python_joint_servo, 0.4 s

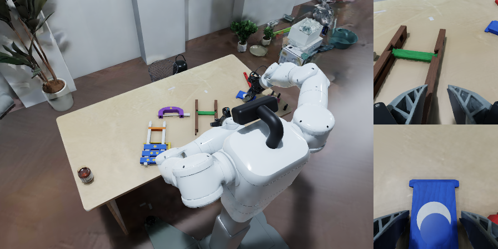R joints -7 -42 -47 -43 88 7 38, 537 -421 13, 42 27 -87, 56 -83 1, 64. L joints 49 -86 -6 -92 -80 16 73, 412 -164 64, 72 -22 -66, -29 -96 0, 24. Camera -277 364 1099, 56 -27 -78, -43 -90 0
right.servo_j([-0.122, -0.738, -0.819, -0.754, 1.532, 0.121, 0.656])
right.gripper.move(0.064)
left.servo_j([0.857, -1.497, -0.107, -1.602, -1.393, 0.287, 1.280])
left.gripper.move(0.024)

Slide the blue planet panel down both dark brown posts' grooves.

right.servo_j([-0.099, -0.717, -0.823, -0.791, 1.524, 0.128, 0.644])
right.gripper.move(0.065)
